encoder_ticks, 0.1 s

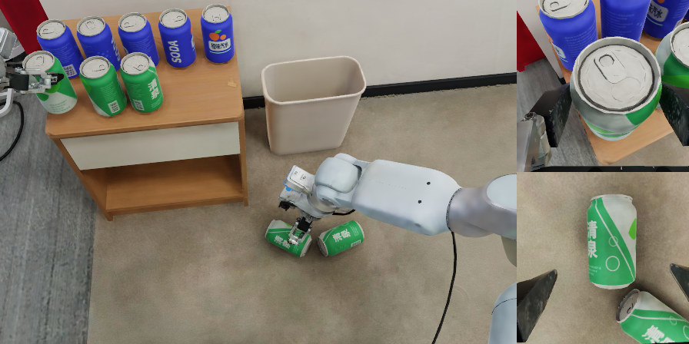R joints 7 55 -79 69 64 -40 -17, 530 -177 125, 12 18 -98, 80 -60 -1, 95. L joints 115 45 -62 -75 -112 22 16, 729 284 561, 66 -34 -67, -46 -89 0, 66. Camera 86 1 1193, 50 -9 -86, -17 -98 0
2131,2669,1145,2829,2774,1597,1854,95,3356,2557,1339,1197,773,2296,2231,66

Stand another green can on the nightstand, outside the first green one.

2129,2667,1141,2825,2772,1597,1855,94,3355,2558,1338,1200,772,2295,2233,25
